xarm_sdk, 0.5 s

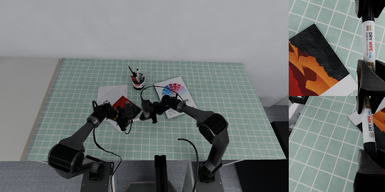R 256 50 117, -21 62 -76, 95 30 -2, 16. L 232 135 119, 11 -44 -89, -96 -28 2, 14. Camera -101 33 949, 52 1 -86, 2 -100 0
right.set_servo_cartesian([256.5, 50.5, 116.9, -178.5, -40.8, 106.4])
right.set_gripper_position(138)
left.set_servo_cartesian([232.0, 135.2, 118.5, 178.8, -27.2, -73.3])
left.set_gripper_position(121)

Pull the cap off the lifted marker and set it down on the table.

right.set_servo_cartesian([264.8, 26.5, 115.7, -179.2, -40.6, 105.8])
right.set_gripper_position(0)
left.set_servo_cartesian([233.0, 134.9, 118.5, 179.1, -27.2, -73.3])
left.set_gripper_position(0)
